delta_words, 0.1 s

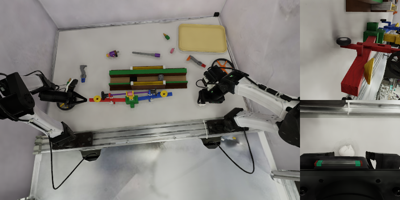R 273 815 302, -18 98 -1, -98 -18 -9, 65. L -355 811 313, 86 50 5, 50 -86 3, 0. Camera 885, -1 93 36, 100 2 0

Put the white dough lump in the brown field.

R right 6 down 5 away 3 tipaway 1 cw 2 tipright 3 open 1 L right 0 tipaway 0
